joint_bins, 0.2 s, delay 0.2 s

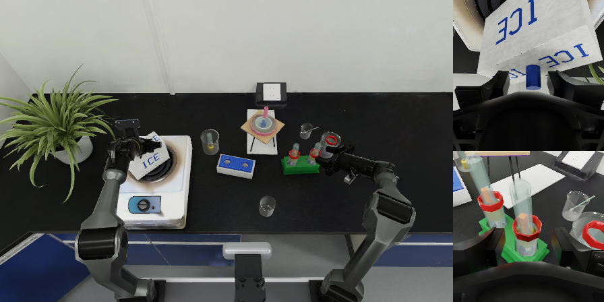R joints -29 119 -77 76 61 60, 476 -347 118, 64 61 -47, 70 -71 3, 56. L joints 4 96 -82 1 40 -1, 458 334 221, 66 6 -75, -8 100 1, 49. Camera -117 17 998, 57 1 -82, 0 -100 -2

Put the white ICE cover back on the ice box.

123 113 141 131 121 131 169 127 128 128 130 128 126 24
